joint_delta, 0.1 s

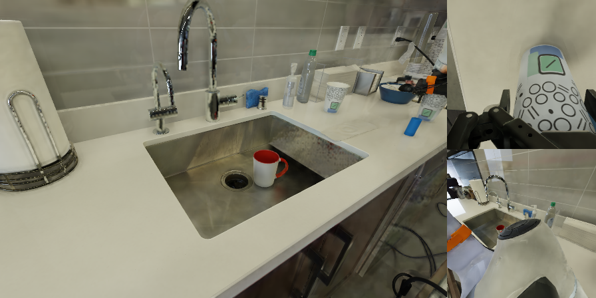R joints -25 26 -32 -127 -46 178 74, 386 -524 66, 11 -53 -84, 98 21 0, 78. Camera 96 600 336, 73 -44 -52, -50 -86 2

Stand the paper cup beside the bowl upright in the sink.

R465487538518526474464499
